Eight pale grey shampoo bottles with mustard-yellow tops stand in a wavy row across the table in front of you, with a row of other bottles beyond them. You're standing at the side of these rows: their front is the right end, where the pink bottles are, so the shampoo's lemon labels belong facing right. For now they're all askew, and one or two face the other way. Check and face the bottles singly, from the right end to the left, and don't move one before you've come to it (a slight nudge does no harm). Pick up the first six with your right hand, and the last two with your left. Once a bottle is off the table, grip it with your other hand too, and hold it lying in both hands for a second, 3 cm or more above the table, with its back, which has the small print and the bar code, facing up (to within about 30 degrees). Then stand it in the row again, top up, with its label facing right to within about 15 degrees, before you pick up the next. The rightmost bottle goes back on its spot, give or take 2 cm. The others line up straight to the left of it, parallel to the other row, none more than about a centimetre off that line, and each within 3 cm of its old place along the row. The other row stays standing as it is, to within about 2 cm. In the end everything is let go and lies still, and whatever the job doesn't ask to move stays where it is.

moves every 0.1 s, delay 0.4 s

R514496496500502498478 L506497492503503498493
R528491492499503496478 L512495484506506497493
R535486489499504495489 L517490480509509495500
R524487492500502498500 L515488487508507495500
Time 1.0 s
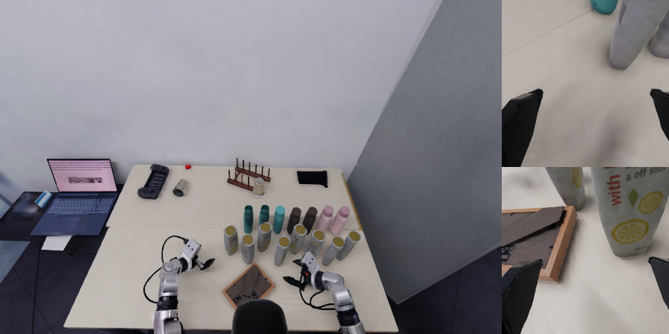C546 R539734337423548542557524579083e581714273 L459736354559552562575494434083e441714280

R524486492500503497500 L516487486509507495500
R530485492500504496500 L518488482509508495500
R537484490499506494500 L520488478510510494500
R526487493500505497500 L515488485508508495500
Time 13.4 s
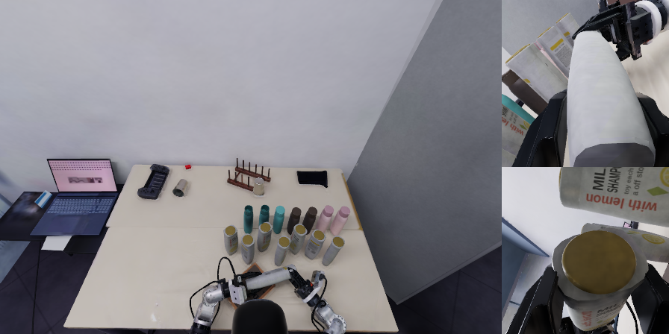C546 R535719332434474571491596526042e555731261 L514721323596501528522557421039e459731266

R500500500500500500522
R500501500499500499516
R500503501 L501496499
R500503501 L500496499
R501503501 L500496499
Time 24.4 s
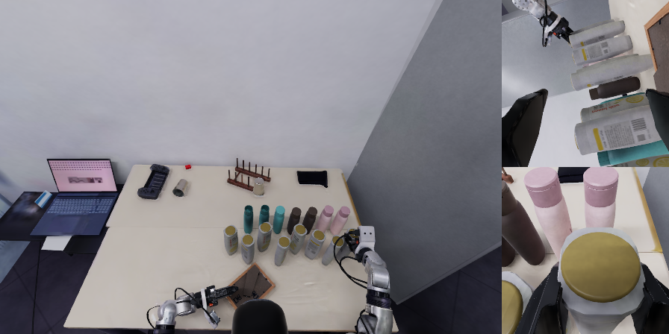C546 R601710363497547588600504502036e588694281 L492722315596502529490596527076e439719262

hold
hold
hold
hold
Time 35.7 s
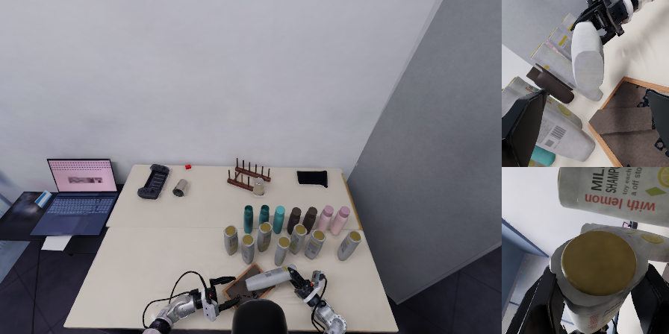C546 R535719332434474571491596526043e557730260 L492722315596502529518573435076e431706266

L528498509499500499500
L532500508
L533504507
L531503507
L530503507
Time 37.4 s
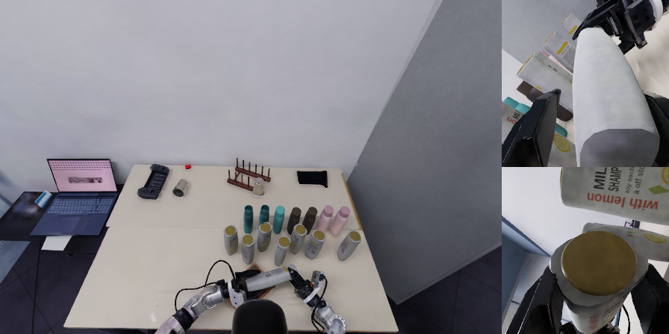C546 R535719332434474570491596526043e556731261 L514721323596502529519572433042e439715275

L502498499501500499477
R499500501500500500521 L502499499
R499501500500500500521 L502499499
R499501500499500500516
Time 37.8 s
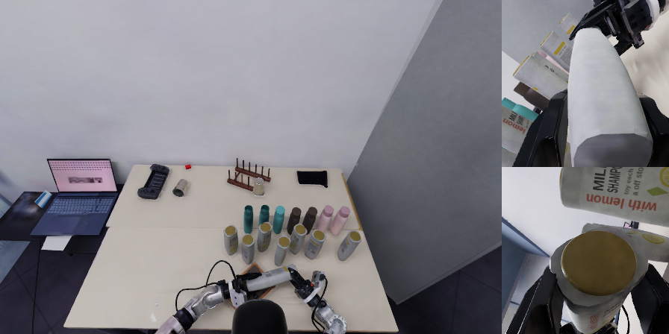C546 R535719332434474571490596526043e556731261 L514721322596502529519572433039e439715275

R500503500 L501495499
R500503500 L501496499
L501496499
L500497500
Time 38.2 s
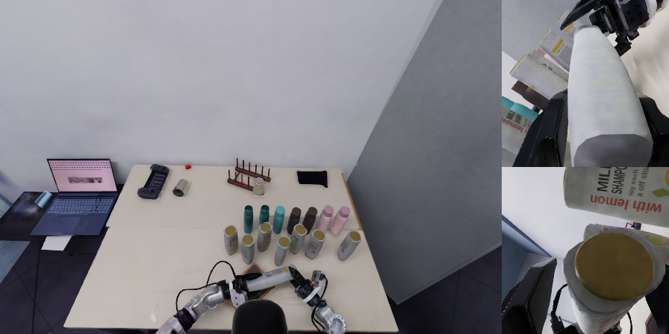C546 R535718332434473570490596527062e555731261 L514722322595503530518572433039e439715275

R500504500500500499519 L500498500514500504490
R499506501500500500519 L500499501528500508490
R499509501500500500510 L499500501536500511490
R500507502 L499501501544500513490
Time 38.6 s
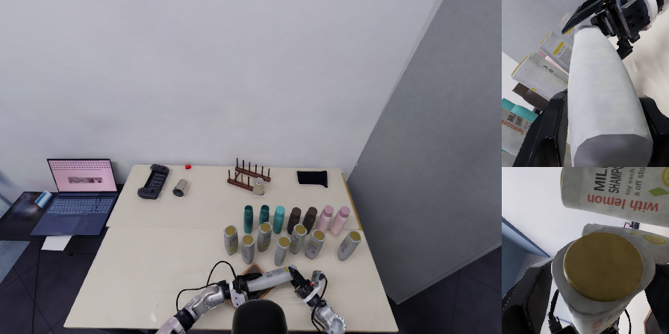C546 R535719332434474571490596526062e555731261 L515721322596502529519572433039e439715275

R499504503 L499501502552499515490
R499501503 L499501503556499517490
R499500503 L498502503557498517490
R500501502 L498500504538498511490
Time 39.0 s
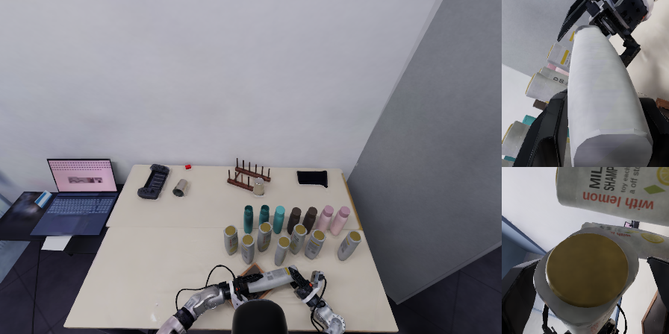C546 R535721332434474570490596527081e555731261 L515721322596501528509593465039e440716275

R500501502 L498499505518498505490
L498498507505497500490
L499497506502498499490
L498497506502497499490
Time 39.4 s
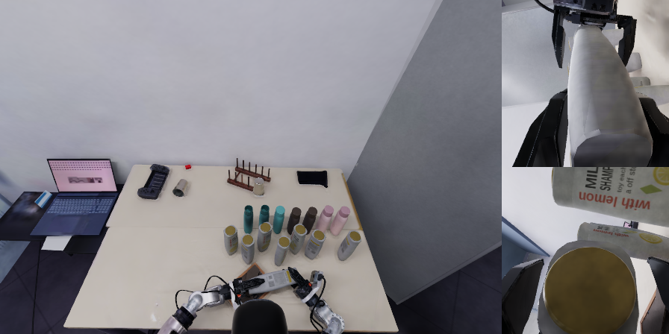C546 R534721333434474570490596527081e555731261 L515722321596503527490596526039e440716275

L498498506501497499490
L498498505
L499499502
hold
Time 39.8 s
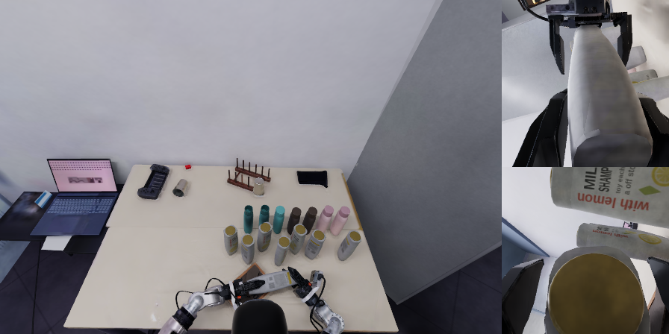C546 R534721333434474570490596527081e555731261 L515721321596502527489595530039e441717275

hold
hold
hold
R503498497500503501479
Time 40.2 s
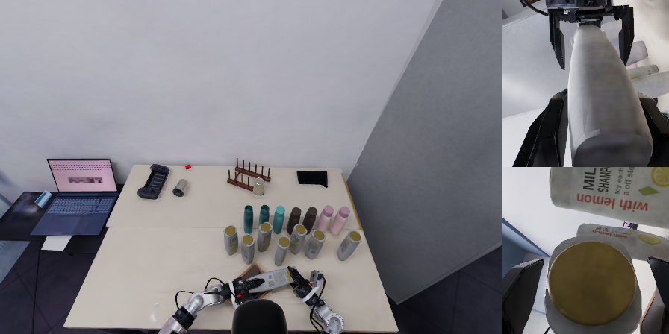C546 R534721333434474570490596527081e555731261 L515721322596501529489595530039e441717275

R506497494499507501479
R505496495500506501460
R504496498501504500460
R502498500501501499467
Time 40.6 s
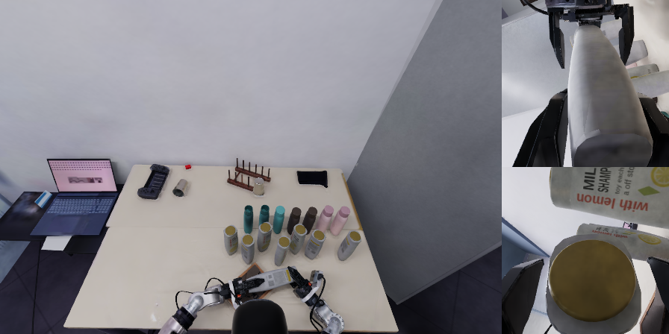C546 R534721333435474571490596526071e554731261 L515721322596501529489595530039e441717275

R501499500500501499479
R501499500500501499479
R501499500500501499479
R501500499
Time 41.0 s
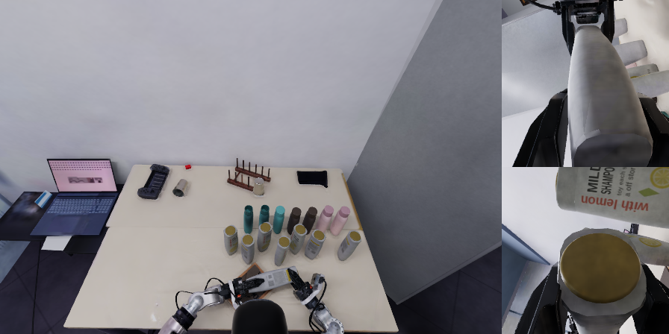C546 R535720332439473574490596526036e553731259 L515721322596502529489595530039e441717275

hold
hold
hold
hold
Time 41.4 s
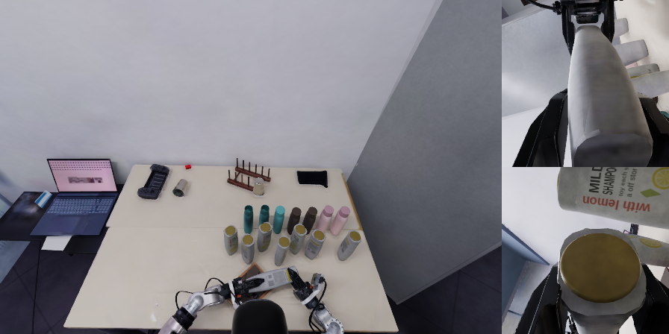C546 R535720332439473574491596527036e552731258 L515721322596501529490595530039e441717275

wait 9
L500500501500500501538
L500500501500500500538
R500498500 L500500500500501500528
R498493500503498503490 L500502498500501501509
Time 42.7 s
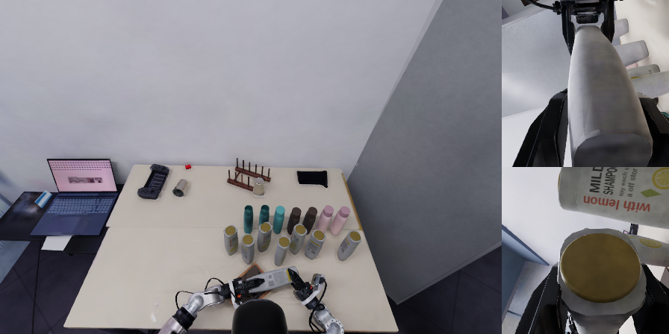C546 R535720332439473575491596527036e552731258 L515721322596501529490595530039e441717275

R498494500503498503490 L500503498
R498496500502499502490 L500503499
R498497499 L501502499
L486502495
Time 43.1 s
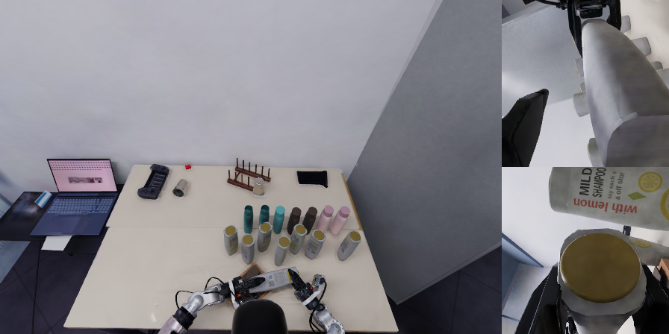C546 R536721332439476576493597525036e553731258 L515720323596500529490595531075e441717275

L471502491
L474499492
R505491499503500495490 L474495492
R510484499505500491490 L469496491
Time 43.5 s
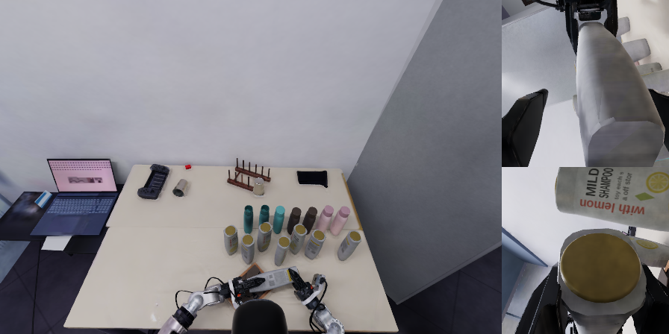C546 R536721332439474575492596526036e553731258 L514721322596501529490595531075e440716274

R513479499507500487490 L461499489
R510485500505501491490 L474498494
R514487503505502488490 L481499496
R521486506505504484490 L483501496
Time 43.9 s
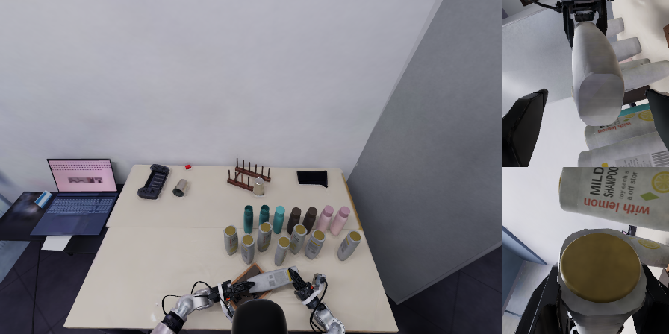C546 R537718331437475574496596529036e554731259 L502721318596502529489595530075e435711269

R528485509505506479490 L486503497
R529486510505507479490 L493502499
R530487511504508478490 L497501500
R531488512503509478490 L497501501
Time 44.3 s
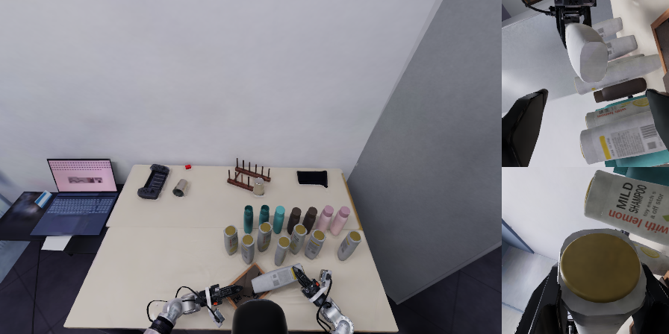C546 R541713332434480572512593536036e561729261 L494721315596501528490595530075e431707265

R533490512502510477490 L498501501
R533489512502511478490 L498501501
R535489513501512478490
R535488513502512478490
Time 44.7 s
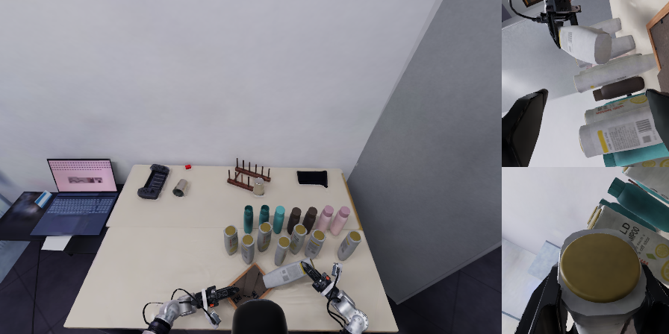C546 R550708335434494575537584540036e570725265 L493721315596501528490595531075e431706264

R536487513501512477490
R537487513501513478490
R538486514501513478490
R539486514501514478490
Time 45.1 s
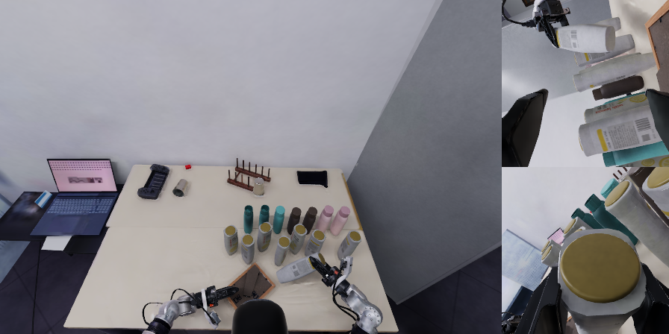C546 R558704339440510579561569538036e578718268 L492722315596501529490595531075e431706264

R540486515500515478490e517471501
R538487515499515479490e515471501
R538487519500515479490
R537487521500516479490
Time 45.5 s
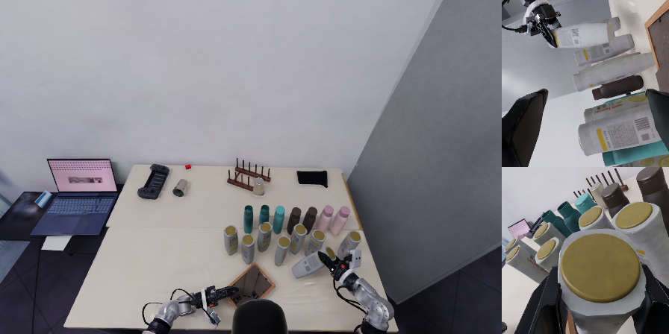C546 R567701342452524584581549532036e585710270 L492722315596501529490595531075e431706264

R536492526501517480490
R533497529502518481490
R529503530502517484490
R525504527502516487490
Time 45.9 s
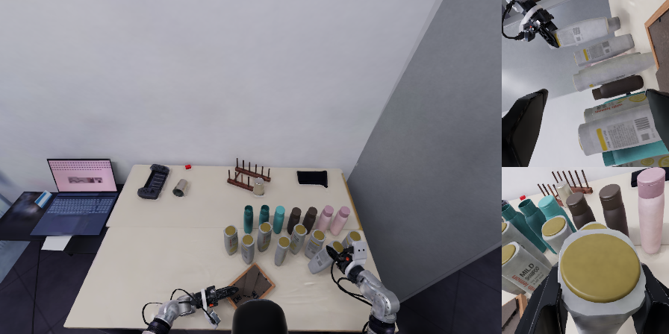C546 R576699347469538587594527522036e589702272 L492722315596501529490595531075e431705264

R523503523503514491490
R520498515503511494490
R520496512503511495490
R519495511503510495490
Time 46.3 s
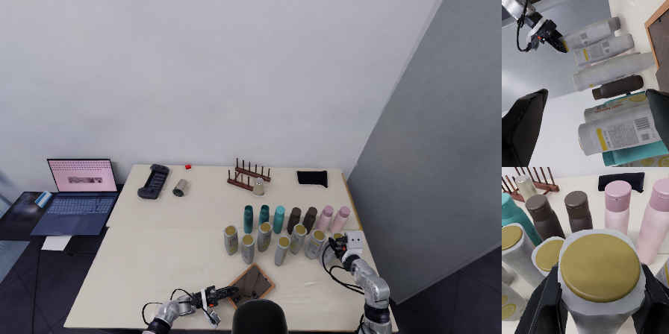C546 R580703356487544589599510510036e588699277 L492722315596501529490595531075e431705264

R519495510503510496490
R520494509504510496490
R519492508504509496490
R518491508504509496490
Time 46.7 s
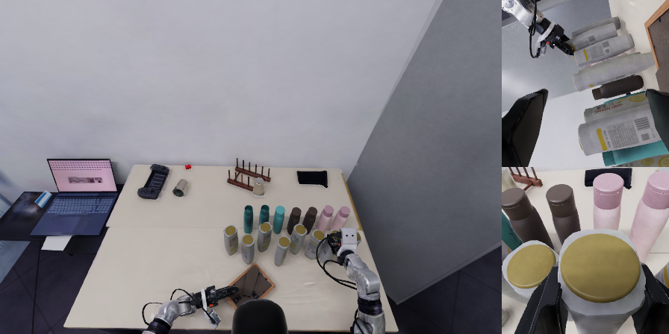C546 R580707360493546588600506505036e587700281 L492722315596501529490595531075e431705264

R518491508504509496490
R518491508504509497490
R519488506505508497490
R518485504505507497490
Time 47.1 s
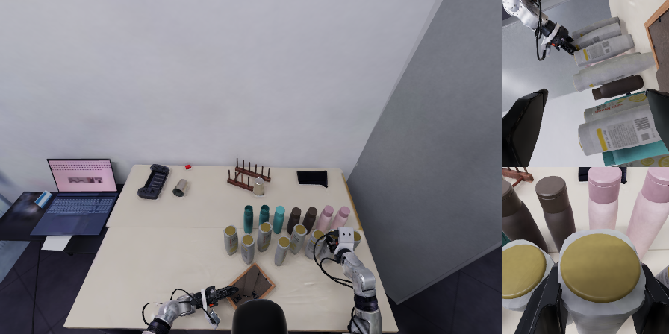C546 R581710362496548588600504502036e586701282 L492722315596501529490595531075e431705264

R517484503505507497490
R517485503505507497490
R516485503505506497490
R513487502505505498490
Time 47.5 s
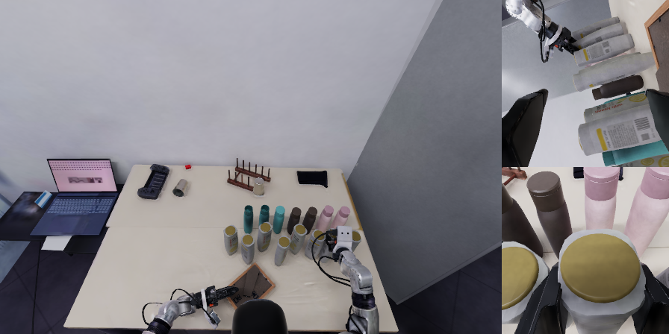C546 R581712363499549587600503499036e585701284 L492722315596501529490595531075e431705264

R509490502503503499490
R505494501
R502498500
hold
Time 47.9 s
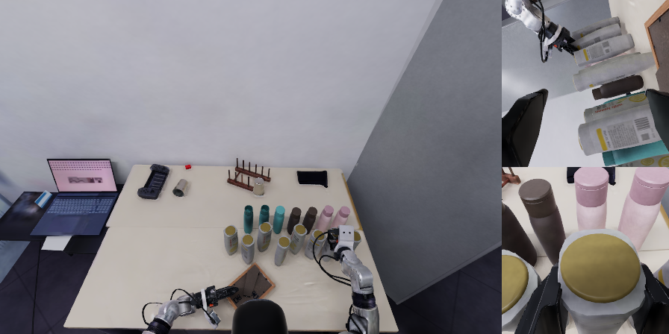C546 R584709364503547588600501495036e585701284 L492722315596501529490595531075e431705264

hold
hold
hold
R499510500503500500490
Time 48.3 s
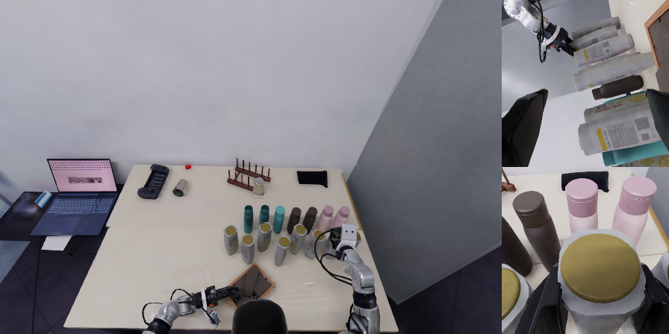C546 R586708364505545589600501494036e585702283 L492722315596501529490595531075e431705264

R499520500506499501490
R498517501506499501490
R498506503505499500490
R497502503
R497506501
R498504501500499500517
R498503500500499500517
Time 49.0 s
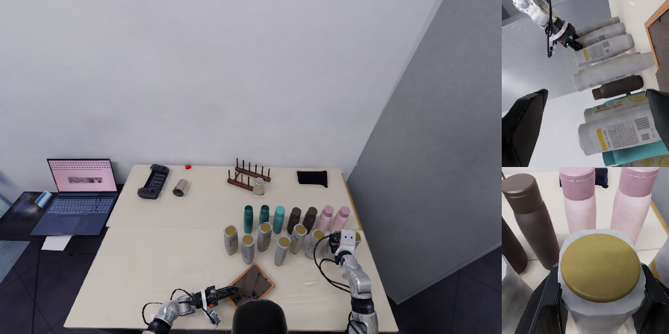C546 R586714364505541591600502493036e585705280 L492722315596501529490595531075e431705264

R498504500499499500512
R498508498
R498508498497500500500
R498508498497500500500
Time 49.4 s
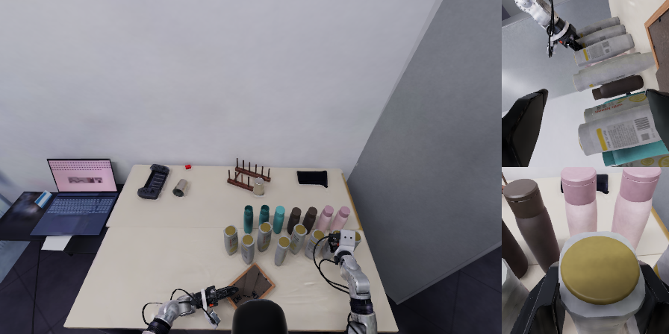C546 R586713365505538592600502494050e584706280 L492722315596501529490595531075e431705264

R498508498497500500500
R498501491
R498495484
R497484473
